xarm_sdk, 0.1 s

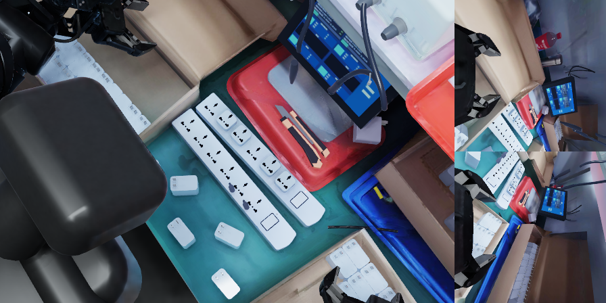R 365 -286 164, 72 45 -53, 52 -85 -1, 107. L 316 358 156, 74 -30 -60, -39 -92 -2, 87. Camera 128 -190 1200, 15 22 -96, 82 -57 0
right.set_servo_cartesian([364.6, -286.3, 164.3, -178.7, -57.8, 30.5])
right.set_gripper_position(850)
left.set_servo_cartesian([316.5, 357.9, 155.8, -178.5, -52.8, -24.3])
left.set_gripper_position(693)

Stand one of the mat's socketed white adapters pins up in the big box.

right.set_servo_cartesian([369.2, -269.9, 165.4, -178.9, -58.9, 36.7])
left.set_servo_cartesian([298.4, 322.4, 150.9, -178.9, -51.2, -25.6])
left.set_gripper_position(607)
